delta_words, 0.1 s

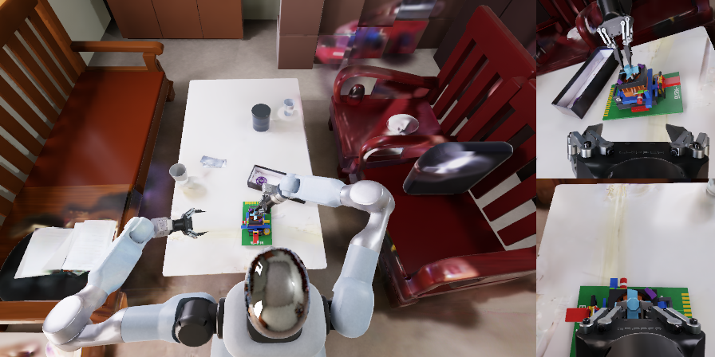R -37 1230 580, -51 86 -2, -3 0 100, 18. L -253 1172 507, 71 60 38, 15 40 -91, 87. Camera 1383, 2 85 53, 100 -2 0

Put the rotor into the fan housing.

R right 1 down 6 away 1 tipaway 0 close 18 L tipaway 0
